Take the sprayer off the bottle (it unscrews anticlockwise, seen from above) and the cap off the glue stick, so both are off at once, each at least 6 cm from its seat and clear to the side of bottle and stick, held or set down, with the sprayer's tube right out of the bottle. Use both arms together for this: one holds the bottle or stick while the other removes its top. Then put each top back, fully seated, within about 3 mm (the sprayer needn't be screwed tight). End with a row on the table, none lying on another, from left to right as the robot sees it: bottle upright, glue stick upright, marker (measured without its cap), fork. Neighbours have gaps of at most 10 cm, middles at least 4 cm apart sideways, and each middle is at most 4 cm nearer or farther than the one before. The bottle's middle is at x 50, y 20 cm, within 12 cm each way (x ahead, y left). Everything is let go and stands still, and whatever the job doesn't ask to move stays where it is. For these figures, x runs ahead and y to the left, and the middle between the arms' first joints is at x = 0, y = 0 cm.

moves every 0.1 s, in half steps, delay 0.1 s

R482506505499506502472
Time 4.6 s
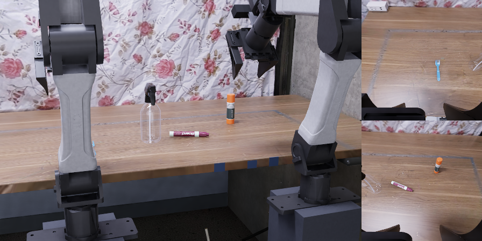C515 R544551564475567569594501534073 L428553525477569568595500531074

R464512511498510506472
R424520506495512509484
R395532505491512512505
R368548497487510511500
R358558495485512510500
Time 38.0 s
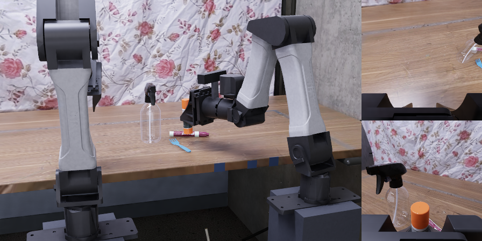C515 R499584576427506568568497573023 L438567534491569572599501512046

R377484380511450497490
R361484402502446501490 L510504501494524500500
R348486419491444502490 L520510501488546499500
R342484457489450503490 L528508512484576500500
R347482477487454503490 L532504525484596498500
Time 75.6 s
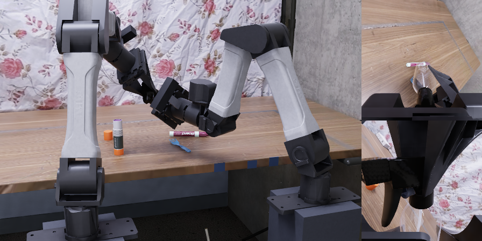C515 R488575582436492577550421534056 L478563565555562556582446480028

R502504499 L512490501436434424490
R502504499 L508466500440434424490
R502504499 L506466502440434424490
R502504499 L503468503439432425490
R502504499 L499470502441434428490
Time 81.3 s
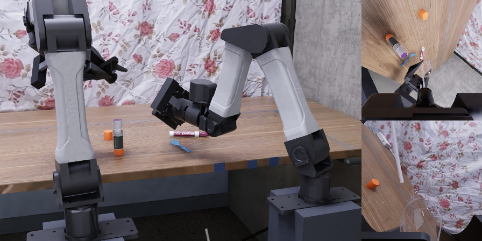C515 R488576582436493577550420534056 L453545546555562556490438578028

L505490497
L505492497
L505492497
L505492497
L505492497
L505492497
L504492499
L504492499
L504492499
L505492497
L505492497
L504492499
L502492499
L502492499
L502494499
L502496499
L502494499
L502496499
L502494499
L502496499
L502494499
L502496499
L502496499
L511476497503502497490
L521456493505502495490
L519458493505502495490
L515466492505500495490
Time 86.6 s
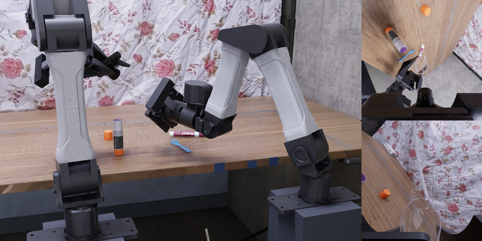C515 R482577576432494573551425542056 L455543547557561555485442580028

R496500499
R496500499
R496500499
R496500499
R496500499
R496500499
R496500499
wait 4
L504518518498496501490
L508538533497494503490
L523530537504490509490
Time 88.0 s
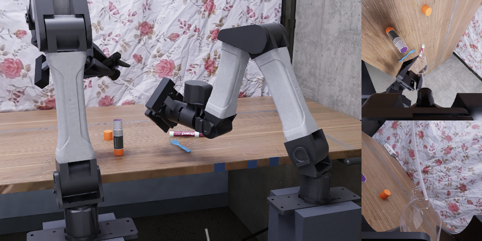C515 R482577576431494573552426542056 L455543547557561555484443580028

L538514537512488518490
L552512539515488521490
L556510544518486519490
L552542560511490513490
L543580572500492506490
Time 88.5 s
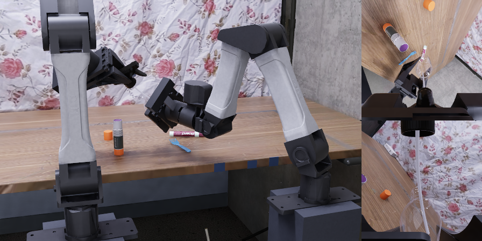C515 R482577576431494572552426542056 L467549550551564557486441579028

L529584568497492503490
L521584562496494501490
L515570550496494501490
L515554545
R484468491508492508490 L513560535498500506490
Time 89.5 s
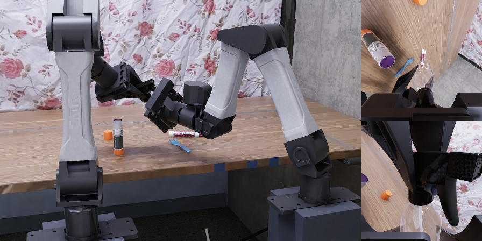C515 R481577576431494572551426543056 L474561559549564559502432573028

R456396463526476526490 L506574502527564561490
R456396463526476526490 L505570504529566562490
R456396465526476526490 L505566504529566562490
R458396466526478526490 L503564505529566562490
R456398463526476526490 L502562507531566562490
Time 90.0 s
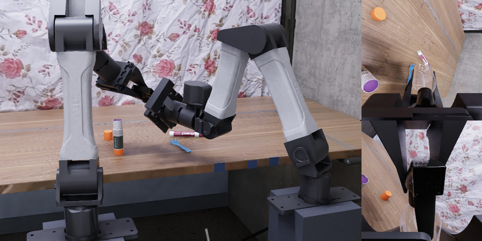C515 R481577576431493572552426543056 L474562559549565558548425545028

R456400465526476526490 L504562509533568561490
R468428475518484517490 L502552507534566559490
R481456487511490511490 L502544507532562556490
R493484496505496504490 L501526504521542537490
R505510505497502495490 L499506502512522518490
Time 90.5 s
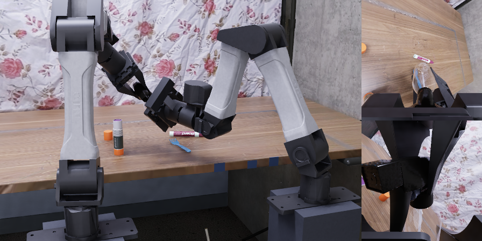C515 R481576576431492572553426542056 L474562559549566558578438505028

R505510505 L502506501504512509490
R503508503 L502508501500508506490
R503508503 L502508501500508506490
R503508503 L502508501500508506490
R503508503 L502508501500508506490
R503508503 L502506501500508506490
R503508503 L502506501501508504490
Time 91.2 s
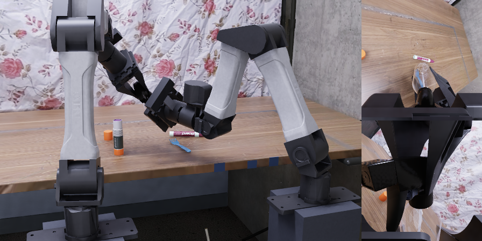C515 R481576576431492572553426542056 L474562558549566558581441499028

R505508505 L504506501499506504490
R503508503 L504506501
R503508503 L504506501
R502508501 L504506501
R503508503 L504506501
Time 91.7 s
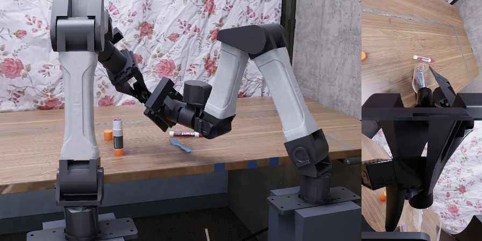C515 R481576576431492572552426542056 L473562558548566558582443497028

R502508501 L506506502
R504510501 L506508502
R504510501 L506508502
R504510501 L506506502
R504508501 L506506502
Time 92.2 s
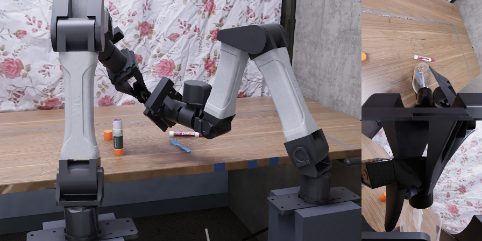C515 R481576576431492572552426542056 L473562558548566557583444495028

R504508501 L506502500499500498534
R504508501 L505498497501500498534
R504508501 L505500495499500498532
R504504501 L504500495499500498511
R504500501 L492474475499502498500
R504498501 L481448455501504496500
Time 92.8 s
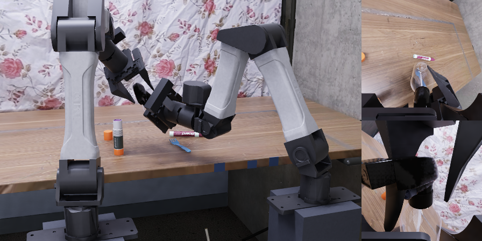C515 R481577576431494572551425543056 L474563558549567556583444494061

R504498501 L462424436501500498500
R504498501 L442402424
R504498501 L397400422506478516500
R504498501 L366412422504464530500
R488482505491504510490 L343436420501450542500
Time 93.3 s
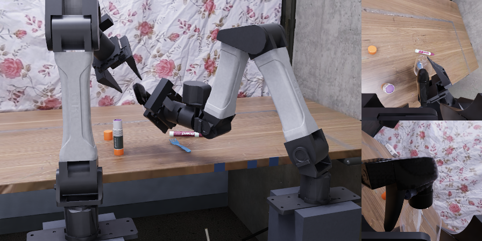C515 R481577576431494572551425543056 L464552547546569556585447496061

R473468507480508519490 L331454421499442548500
R447434504465512536490 L325476419496440546500
R429404493456516546490 L324490417492440545500
R401412483453518551490 L317494427496438546500
R383438481450522553490 L315492435499438548500
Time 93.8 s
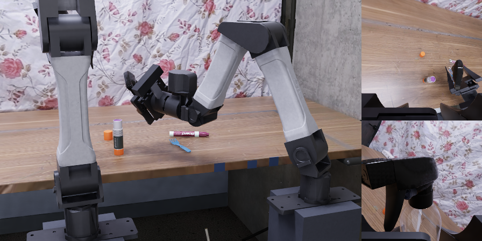C515 R470570576434495575562441551056 L433542534506575566592471525061

R373488472452526547490 L317494434500440546500
R371538465452528539490 L318490436500440546500
R382600445449532528490 L332498448499446541500
R396624432448534523490 L348508458497452534500
R422622423455534521490 L380510469499462527500
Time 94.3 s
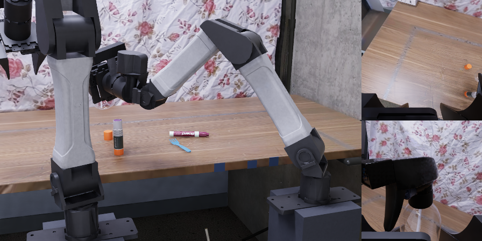C515 R438562567442493581580477555056 L402542521467575557583494555061

R439606419461532522490 L404510478501470521500
R465588439473526524490 L434514490501478513500
R479576457482520526490 L454516500502486509500
R502584484489516516490 L476510504505490504500
R513592497495512509490 L488504505508492500500
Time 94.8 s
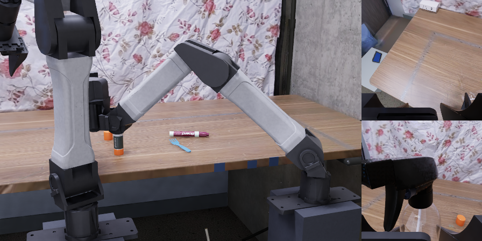C515 R424580550450504586586496550056 L391542517454572552577503564061

R518576509498510508490 L490504506508492500500
R518564509500508506490 L488504505508492500500
R518554509500508506490 L488504505508492500500
R518552509499508504490 L487504503508490500500
R519552507498506499490 L486504505508490500500
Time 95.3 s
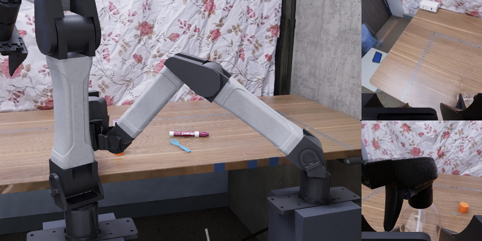C515 R424590549452503587588499548056 L391542517454572552577503564061

R519552507499506498490 L486504505508490500500
R517524507499504496490 L486504505508492500500
R515498506500502494490 L487504503508492500500
R515498506498502493490 L486504505508492500500
R515500506498502493490 L488504505508490500500
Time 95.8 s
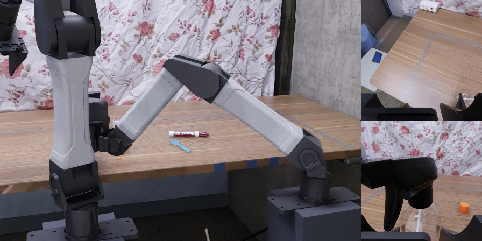C515 R424590550452502588588500548056 L391542517454572552577503564061

R515500506498502493490 L488504505508490500500
R515500506498502493490 L486504505508490500500
R515500506498502493490 L487504503508492500500
R515500506498502493490 L487504503508492500500
R515500506500502494490 L486504505508492500500
R512500508 L486504505508490500500
R507500506 L488504505508490500500
R505500504 L488504505508490500500
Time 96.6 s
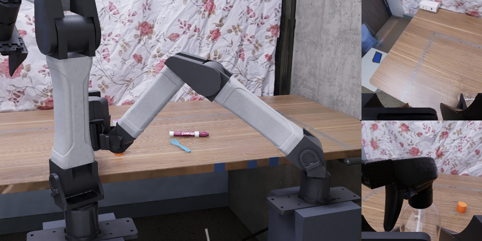C515 R425590550452504588588498548056 L391542517454572552577503564061

R505500504 L487504503508492500500
R505500504 L487504503508492500500
R503500503 L487504503508492500500
R505500504 L488504505508492500500
R503500503 L488504505508490500500
R504500501 L486504505508490500500
R503500503 L487504503508490500500
L487504503508490500500
L486504505508492500500
R501502502500500500519 L488504505508492500500
R499502502500500500519 L488504505508492500500
R499502502500500500519 L488504505508490500500
L487504503508490500500
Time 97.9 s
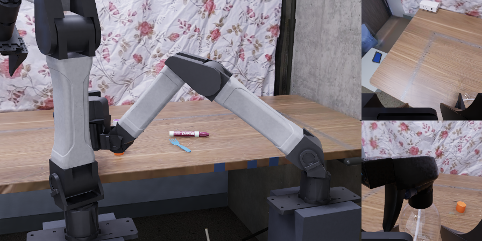C515 R426590550453504588588497547074 L391542517454572552577503564061

R496498499 L487504503508490500500
R496496499 L487504503508492500500
R506476487501504513500 L486504505508492500500
R514458473501508521500 L486504505508492500500
R527452447501508521500 L488504505508490500500
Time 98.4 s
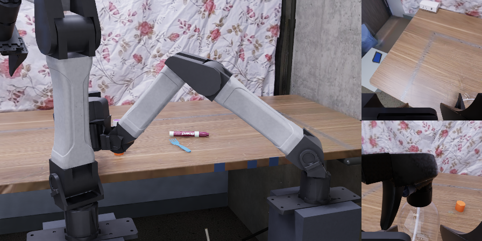C515 R427591550453506588588496547074 L391542517454572552577503564061

R536438429502508523500 L486504505508490500500
R539436403501504519500 L487504503508490500500
R540440391499502512500 L487504503508492500500
R550462414493496488500 L488504505508492500500
R560484440487490463500 L488504505508492500500
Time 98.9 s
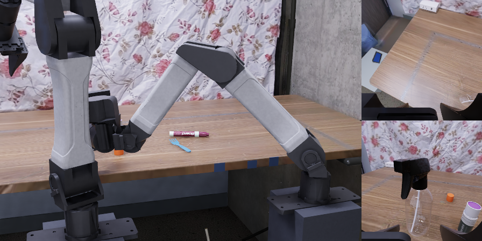C515 R436587536453507588588495547074 L391542517454572552577503564061

R591494492479488438500 L486504505508490500500
R614502529472488422500 L487504503508490500500
R628492556464480418500 L500506516506492502488
R635486568456472418500 L515506529505492505488
R630490564448460426471 L542512557502498507500
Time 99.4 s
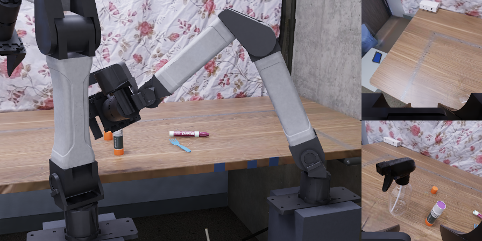C515 R455579539456535583580472554074 L392542518454572552577503564048

R619490559441450434471 L566516578502502509500
R607518562437438443484 L586518594506506510500
R600546567431430448506 L594520604508508508500
R599552569434426459500 L593512615514506508500
R595548569436422470500 L591506622518504509500
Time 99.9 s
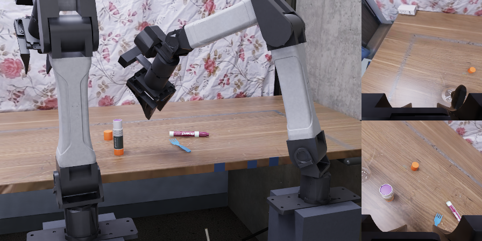C515 R483576561462574556557471577046 L413543533459571558586509550048

R595546561440422484500 L591506624520500512500
R598542560444424493500 L591504629521496514500
R595534561457428505500 L593512629522496516500
R589528570467434516500 L594526627522494516500
R565538572482444520500 L591564616520496510500
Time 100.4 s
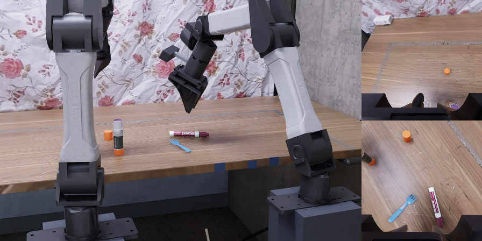C515 R508579583456588517527495596045 L438549554462568563591517537048

R541546578492454521500 L586592610518498501500
R489574555497468518500 L559616603519500484500
R446594539500480515500 L535638599517504469500
R433594517500486506500 L496650584515502461500
R437588518506492502500 L466652578515502454500
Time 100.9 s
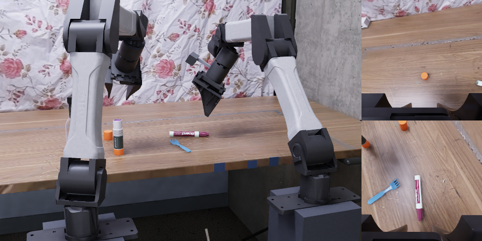C515 R518587595447585504513503599045 L454570570469568566594516529048

R453566520506494502500 L449618581516500465500
R468550525506498502500 L449586590516500478500
R480518521507496504500 L469556583518500486500
R484494512509494506500 L486532575519500493500
R485494510507494506500 L494504559520500495500
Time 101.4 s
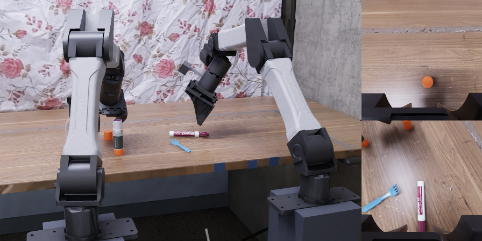C515 R514592594447585503509503600045 L444594579477574564595503530048

R483494510507494506500 L492490545518498495500
R483496510507494504500 L497484526513498497500
R483494510507494504500 L505482512509498498500
R483496510507494504500 L502486509507496498500
R485496510507496504500 L502488509507496498500
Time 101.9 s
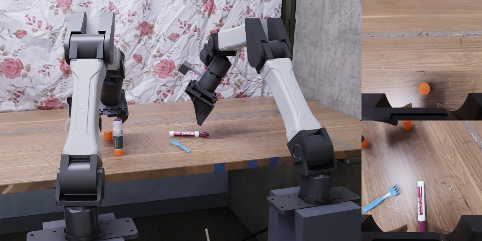C515 R513592594447585502509503600045 L445594582479572566596502528048

R485494510507496504500 L502486509507496496500
R485496510507496504500 L499488510507496496500
R485496510507496504500 L499488510507496496500
R485496510507496504500 L499488510507496496500
R485496510507496504500 L499488510507496496500
R485496510507496504500 L499488510507496496500
R485496510507496504500 L500488508507496496500
R487496511507496504500 L500488508507496498500
R487496509505496504500 L498488508507496498500
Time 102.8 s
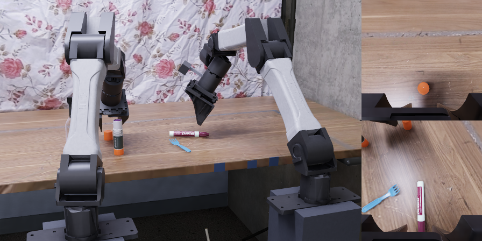C515 R513592594447584503509502600045 L445594582479572566596502528048

R488496507503496503500 L498488508507498498500
R490496506 L500488508507498498500
R490496506 L500488508507498498500
R492496506 L498488508507496498500
R492498506 L498488508507496498500
R492498506 L498488508507498498500
R492498506 L500488508507498498500
R492496506 L500488508507498498500
R492496506 L498488508507498498500
R492498506 L498488508507498498500
R492498506 L498488508507496498500
R492498506 L498488508507496498500
R497500503 L496508522507498498500
R499502502500500500500 L497530534505500495500
L492538544507500496500
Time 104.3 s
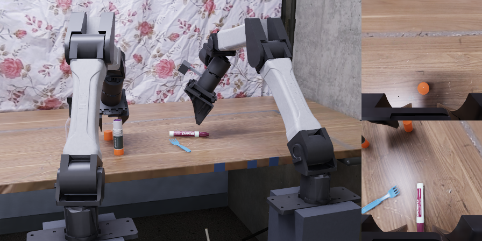C515 R513592595446584503507501600045 L445594582479572566596502528048

L488550544505498495500
L488552536503498497500
L484544535505496497500
L482534535507496498500
L478528535509494498500
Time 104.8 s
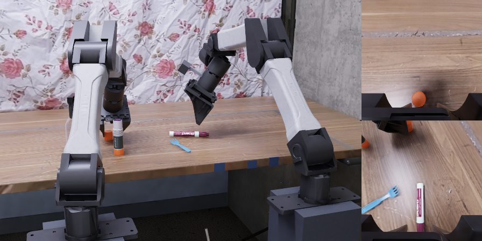C515 R513592595446584503507501600045 L446600588481572567596501527048

L479528532507494496500
L481530530508492494500
L484528521505494495460
L486524515504494495460
L490510508502496499466
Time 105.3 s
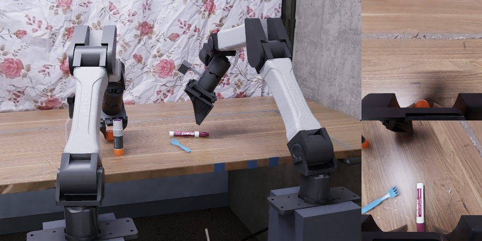C515 R513592595446584503507501600045 L445602591480571568596499529029

L491498502501498502478
L490502499501498504478
L492502500499498502478
L489502501
L487502501
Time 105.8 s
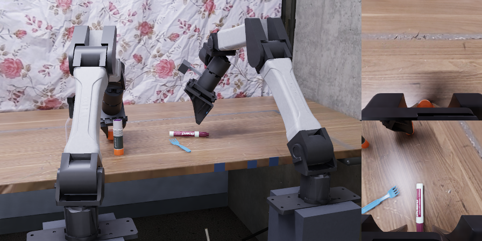C515 R512591595446584503507501600045 L445602591480571568596499529023

L487502501
L488506499
L488506499
L488506497
L490506497
L490506497
L488506497
L488506499
L488506499
L493466494
L497426487500500500490
L502402478500496500490
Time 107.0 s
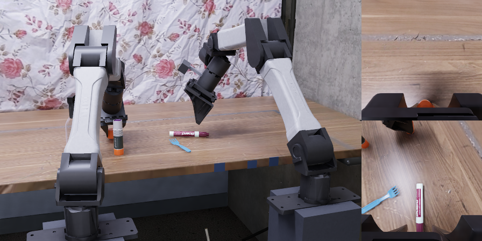C515 R512591595446584503507501600045 L445601592480571568596499529023

L507382467
L520378433499496502490
L533388403497498503490
L538394376497502503490
L538410361495504503490
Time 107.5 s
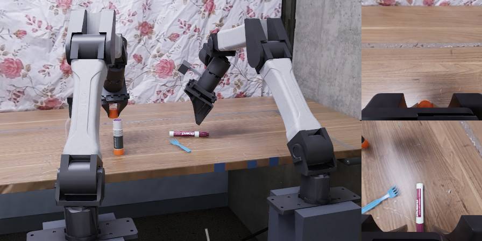C515 R512592595446584503507501600045 L449581584481570569596499527023

L532428353493510502490
L530438351496516501490
L529462348494516500490
L528482350492516500490
L527502377492514500490
